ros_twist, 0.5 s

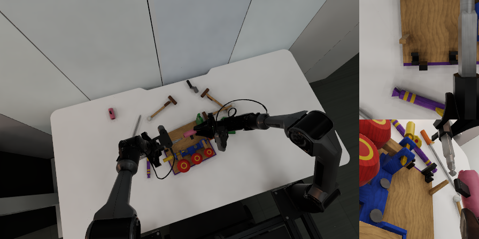R 365 -21 122, 25 91 -34, 66 9 74, 21. L 345 164 104, 2 -25 -97, -99 -12 1, 22. Camera 197 119 916, 29 -10 -95, -33 -94 0

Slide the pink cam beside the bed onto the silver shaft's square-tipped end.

right_twist: {linear: {x: -0.008, y: -0.001, z: -0.028}, angular: {x: -0.02, y: 0.05, z: -0.01}}
right_gripper: {position: 0.000}
left_twist: {linear: {x: 0.000, y: 0.000, z: 0.000}, angular: {x: 0.00, y: 0.00, z: 0.00}}
left_gripper: {position: 0.000}
